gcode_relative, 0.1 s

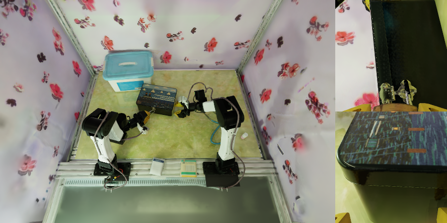R 368 -62 49, 7 92 -37, 100 -9 -3, 56. L 310 113 78, 57 -80 -16, -8 14 -99, 29. Camera -165 -3 950, 50 -1 -87, -1 -100 0

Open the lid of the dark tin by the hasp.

T1 G91 G1 X1.4 Y-3.3 Z-1.5 A-0.4 B0.0 C-0.5 S63.7
T2 G91 G1 X2.0 Y3.8 Z0.0 A0.1 B0.4 C1.5 S19.0
